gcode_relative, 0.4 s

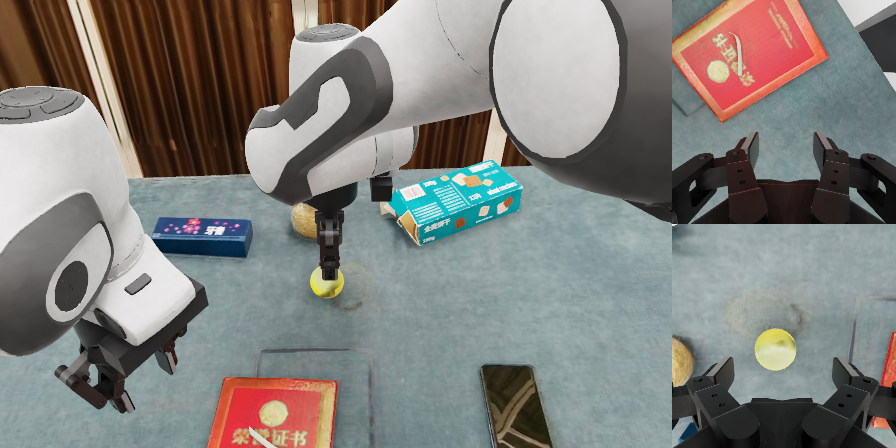R 582 -22 98, -2 1 -100, -100 4 2, 85. L 335 179 173, 0 0 -100, -78 63 0, 47. Camera -17 -11 702, 74 -2 -68, -5 -100 -1

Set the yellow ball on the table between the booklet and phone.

T1 G91 G1 X1.7 Y1.8 Z-6.0
T2 G91 G1 X0.6 Y0.1 Z0.3 A0.0 B0.0 C0.0 S47.2
